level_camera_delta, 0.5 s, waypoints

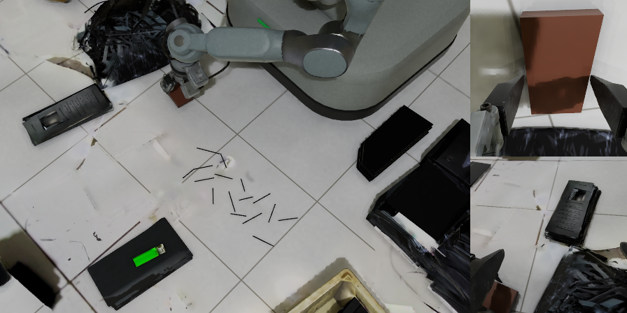R -256 1055 995, -42 58 -70, -85 2 53, 101. L -127 1269 901, -16 96 23, -82 -1 -57, 60. Camera 1288, 3 88 47, 100 -4 0

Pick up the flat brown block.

L500500500500500500487
